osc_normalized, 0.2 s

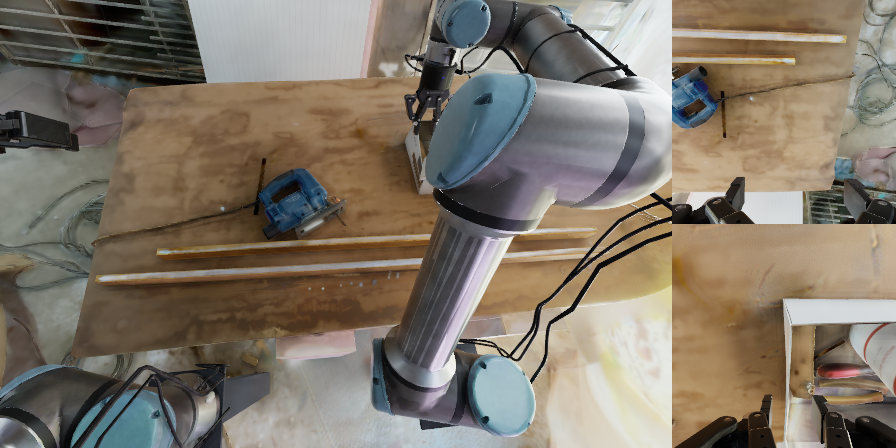R 619 -324 134, -38 2 -93, -4 -100 0, 39. L 377 354 420, 48 1 -88, 1 100 1, 88. Camera 78 -9 766, 40 -7 -91, -9 -100 4

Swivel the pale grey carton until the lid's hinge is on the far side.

[0.006, 0.004, -0.012, 0.000, 0.000, 0.000, 0.09, 0.000, 0.000, 0.000, 0.000, 0.000, 0.000, -1.00]
